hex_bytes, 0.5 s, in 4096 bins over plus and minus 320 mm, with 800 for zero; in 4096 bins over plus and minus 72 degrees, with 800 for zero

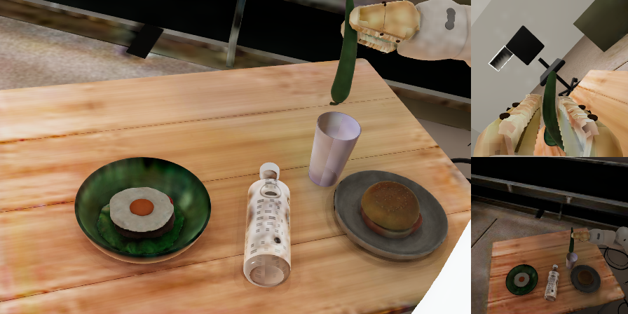R 226 424 781, -100 1 -2, -1 73 69, 18. Camera 704, 9 67 74, 99 -13 0

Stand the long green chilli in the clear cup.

7E98107B7817850806FFF
